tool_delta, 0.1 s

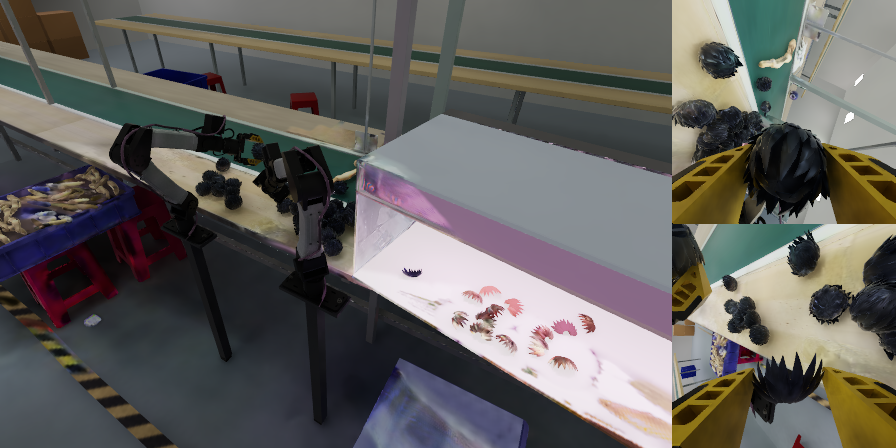R -236 683 1106, -35 71 61, 75 60 -26, 66. L -288 608 1273, 90 33 30, 14 -85 51, 62. Camera 825, 0 60 80, 100 0 0

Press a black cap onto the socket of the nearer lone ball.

R524480484525512518495 L500500500500500500489
